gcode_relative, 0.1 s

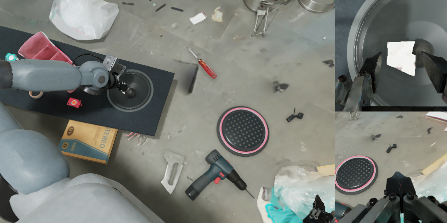R 421 -346 214, 80 19 -57, 23 -97 -1, 0. L 379 456 12, 33 7 -94, 20 -98 0, 51. Camera 126 5 1039, 26 21 -94, 62 -78 0

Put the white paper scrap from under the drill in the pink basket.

T2 G91 G1 X0.4 Y0.2 Z-0.3 A0.0 B0.0 C0.0 S52.1
